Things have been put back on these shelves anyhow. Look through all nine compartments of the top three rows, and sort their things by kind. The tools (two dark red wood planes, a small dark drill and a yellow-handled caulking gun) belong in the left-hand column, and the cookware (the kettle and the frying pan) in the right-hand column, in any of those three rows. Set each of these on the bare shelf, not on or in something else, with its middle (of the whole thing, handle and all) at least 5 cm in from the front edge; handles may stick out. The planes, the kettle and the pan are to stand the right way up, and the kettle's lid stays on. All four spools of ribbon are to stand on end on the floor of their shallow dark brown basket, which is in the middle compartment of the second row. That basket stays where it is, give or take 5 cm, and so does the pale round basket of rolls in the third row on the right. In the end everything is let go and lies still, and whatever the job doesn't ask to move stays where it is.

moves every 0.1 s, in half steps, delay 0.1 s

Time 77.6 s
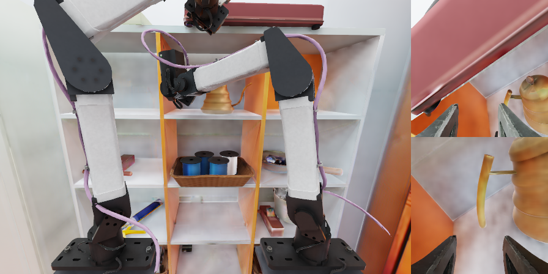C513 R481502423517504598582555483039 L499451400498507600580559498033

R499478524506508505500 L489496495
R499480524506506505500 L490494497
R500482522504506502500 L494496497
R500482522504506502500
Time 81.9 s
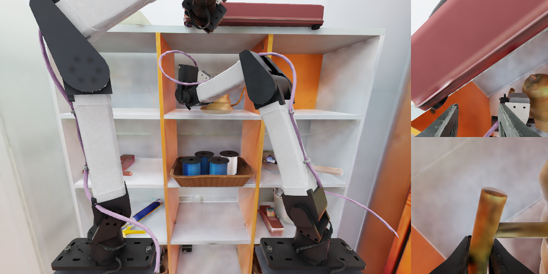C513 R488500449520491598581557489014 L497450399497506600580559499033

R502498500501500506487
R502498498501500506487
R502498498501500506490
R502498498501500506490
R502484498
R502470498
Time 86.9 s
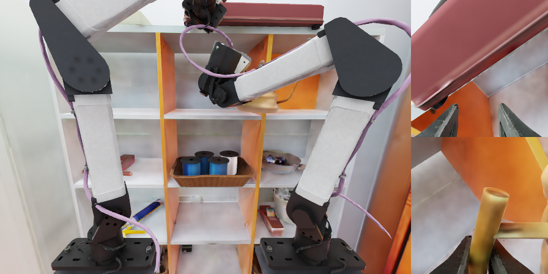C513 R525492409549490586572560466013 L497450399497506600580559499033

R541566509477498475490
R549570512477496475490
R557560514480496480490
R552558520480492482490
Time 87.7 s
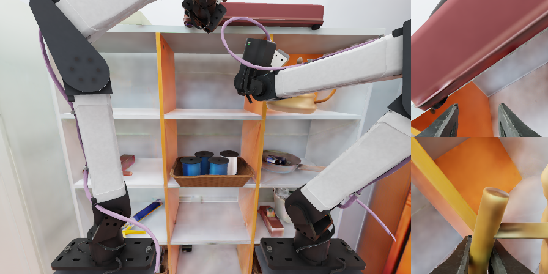C513 R553491405555489583569561462013 L497450399497506600580559499033

R546552552483480494490
R544542555486478496490
R534536556488478499490
R529530568490474499490
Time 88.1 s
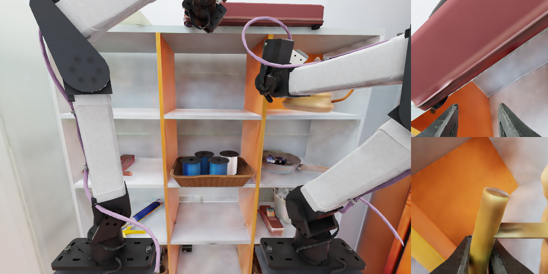C513 R566490408554489583570561463013 L497450399497506600580559499033

R532522576494472501490
R522516569496476502490
R520504575502472500490
R521492577508468501490
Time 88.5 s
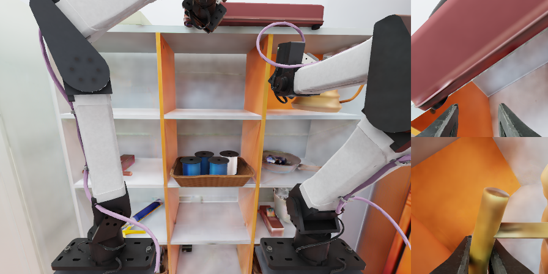C513 R575492414548490587573560467013 L497450399497506600580559499033

R516484568510472501490
R519478577514472500490
R515468584520470498490
R511462582522470499490
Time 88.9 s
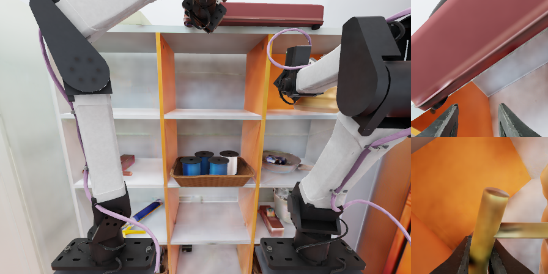C513 R580493423538493592575560474013 L497450399497506600580559499033

R508468587523472497490
R504470587525472497490
R500464572525476497490
R498466570525478497490
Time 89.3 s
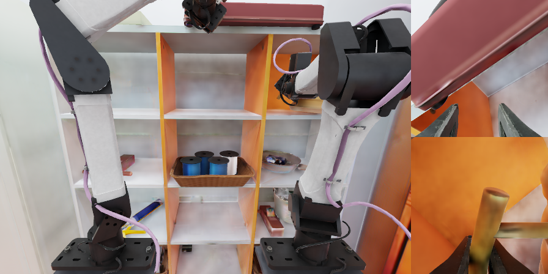C513 R583496437525493597578561484013 L497450399497506600580559499033

R497464566525480497490
R499464564527482495490
R499470558525484495490
R501472544523488497490
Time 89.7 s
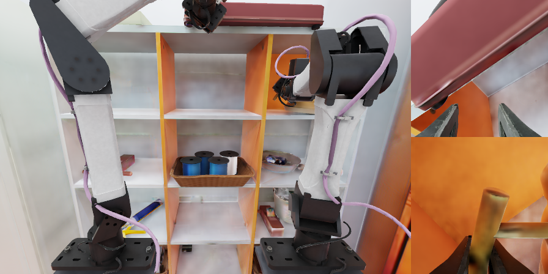C513 R582497446514492599579561494013 L497450399497506600580559499033

R504474537522490499490
R503504528508494503490
R503536525495496506490
R505558523487500509490
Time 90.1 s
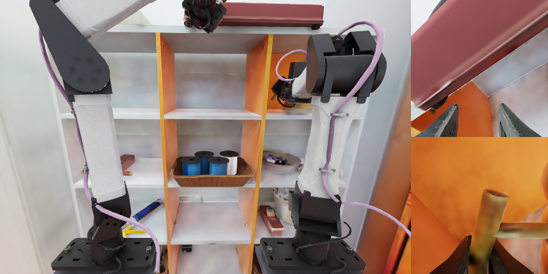C513 R580497450507490599580561500013 L497450399497506600580559499033

R509580525480502514490
R513598528476504519490
R515598528476504519490
R515598528476504519490
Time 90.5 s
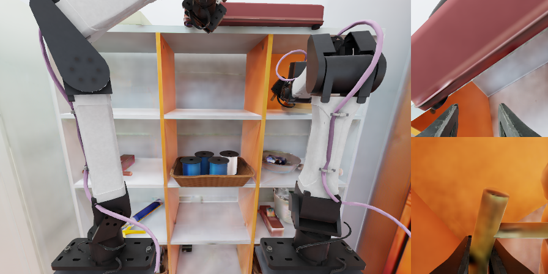C513 R580497450506491599580560501013 L497450399497506600580559499033

R515596528476504519490
R513596528476504519490
R515596528476504519490
R510558519487502511526
R503518510498500502526
R500512504498500502521
hold
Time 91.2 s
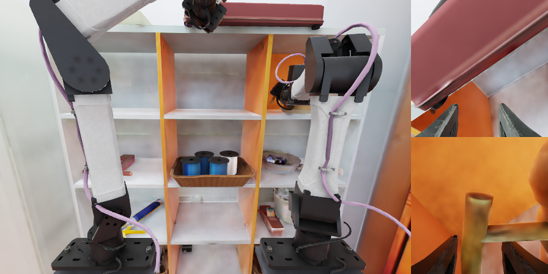C513 R581500452506492600579561500038 L497450399497506600580559499033

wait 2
R499490476502498496500
R495484453503496494500
R490488426503494492500
R488494408501494490500
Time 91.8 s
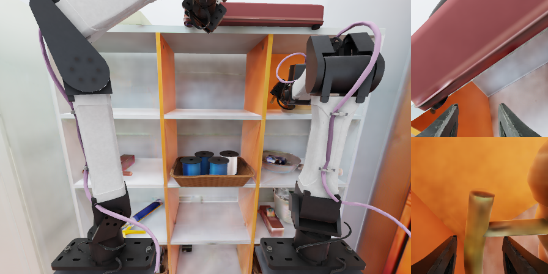C513 R580499449506492599579561501039 L497450399497506600580559499033

R487508402499494490500
R487522406495492489500
R489532420493492489500
R491542422491492489500
